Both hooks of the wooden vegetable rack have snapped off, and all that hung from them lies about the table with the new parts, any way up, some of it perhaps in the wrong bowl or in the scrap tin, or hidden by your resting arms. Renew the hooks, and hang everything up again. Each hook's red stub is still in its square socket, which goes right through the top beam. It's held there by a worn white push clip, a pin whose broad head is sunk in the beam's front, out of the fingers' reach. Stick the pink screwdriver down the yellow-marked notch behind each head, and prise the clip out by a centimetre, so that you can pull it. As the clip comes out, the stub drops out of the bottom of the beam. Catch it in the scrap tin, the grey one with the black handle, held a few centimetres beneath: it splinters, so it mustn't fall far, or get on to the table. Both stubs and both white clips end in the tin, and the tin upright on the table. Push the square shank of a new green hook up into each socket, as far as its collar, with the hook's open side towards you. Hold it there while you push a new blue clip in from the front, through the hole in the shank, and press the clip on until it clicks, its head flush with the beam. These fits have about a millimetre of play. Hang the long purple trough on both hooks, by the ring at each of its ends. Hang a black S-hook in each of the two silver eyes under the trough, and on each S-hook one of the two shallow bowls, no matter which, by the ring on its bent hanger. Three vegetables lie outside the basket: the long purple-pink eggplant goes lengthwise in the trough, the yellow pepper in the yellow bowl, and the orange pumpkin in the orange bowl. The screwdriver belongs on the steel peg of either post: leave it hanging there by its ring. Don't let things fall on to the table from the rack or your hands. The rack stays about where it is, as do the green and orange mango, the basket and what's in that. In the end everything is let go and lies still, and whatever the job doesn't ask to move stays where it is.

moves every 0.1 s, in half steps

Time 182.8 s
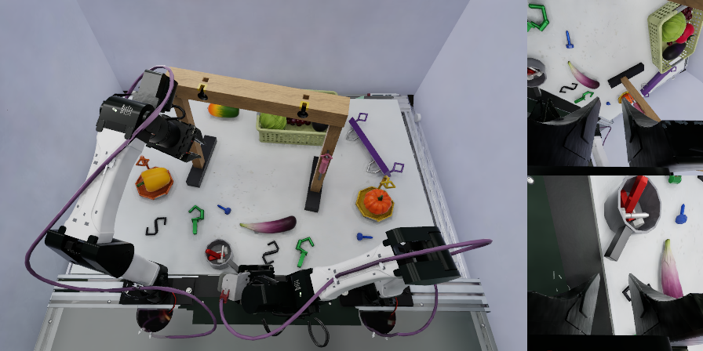C560 R491725304437565543513454588038 L461664365518589542540454579030

R535494515495454445500
R538494514492450448500
R543498518492448453500
R546500517492444457500
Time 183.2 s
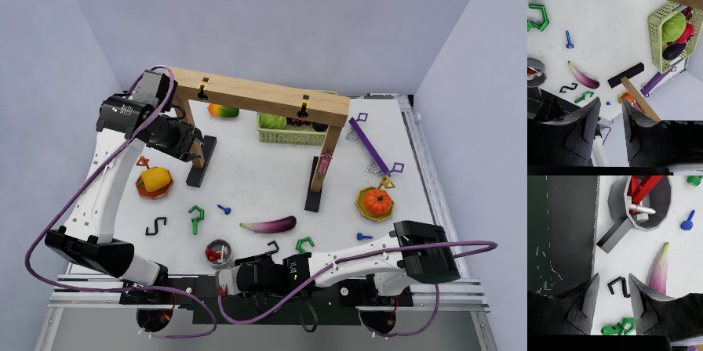C560 R494725308445578531488455589038 L461664365518589542540454579030

R550502517489442460500
R550502517487440464500
R554500515485438467500
R558500513484438469500
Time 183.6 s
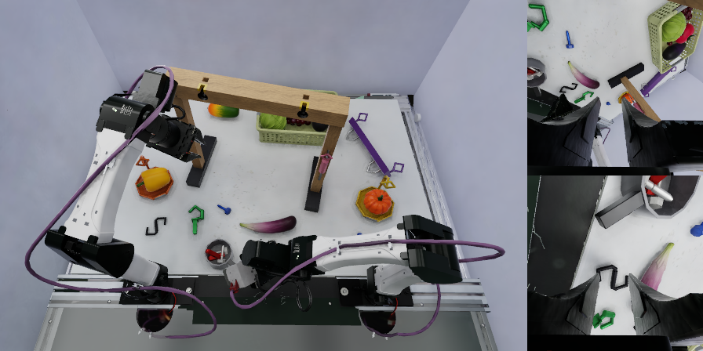C560 R500726314453586517462462585038 L461664365518589542540454579030

R563498509481436469500
R568496505478436472500
R572494498477436473500
R575490493474436474500
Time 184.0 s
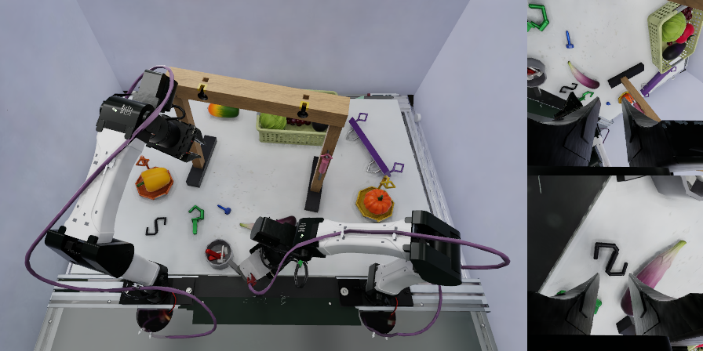C560 R509728319462592502439473575038 L461664365518589542540454579030

R579484483470438476500
R580480477467438477500
R586476469466440479500
R588476461466440479500
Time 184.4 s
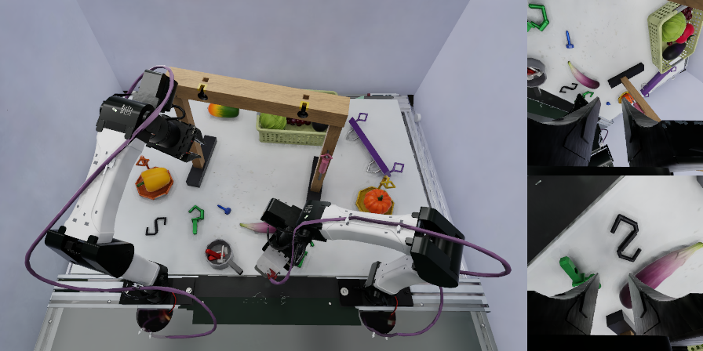C560 R518726321472595487421485560038 L461664365518589542540454579030

R570478456468454483500
R565476456470460488500
R560476457470466491500
R558476461472470492500
